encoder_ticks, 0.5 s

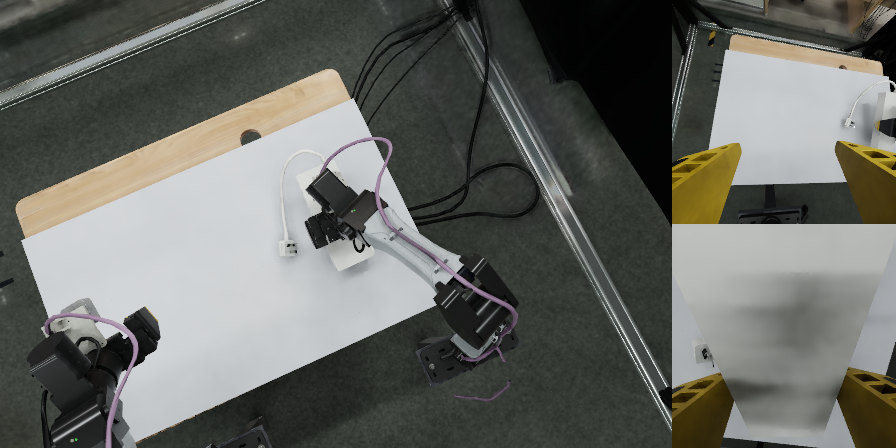R joints 22 103 72 -46 -1 21, 345 -139 76, 20 10 -98, 2 -100 -10, 86. L joints 9 72 83 -68 11 -2, 296 291 286, 56 -11 -82, 7 -98 19, 94. Camera 125 -34 1295, 18 -8 -98, -42 -91 0
2296,3219,2869,1520,2038,2292,86,2149,2864,2990,1276,2178,2021,94

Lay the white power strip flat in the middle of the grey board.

2310,3096,2741,1756,2070,2074,45,2105,2816,2855,1481,2258,1854,94
